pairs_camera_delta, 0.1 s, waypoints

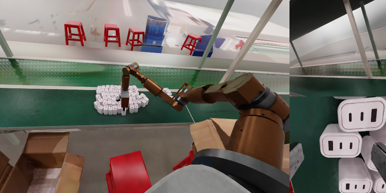R -146 65 954, -16 73 66, -15 -68 72, 56. L -756 47 200, -56 -75 34, 62 -11 77, 84. Base. Head -40 45. Camera 787, 15 -73 -66

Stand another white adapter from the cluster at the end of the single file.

R: position x=-1 y=+3 z=+3 rotation rx=+0.1 ry=+0.0 rz=+0.0 grip=-2 | L: position x=+0 y=+0 z=+0 rotation rx=+0.0 ry=+0.0 rz=-0.1
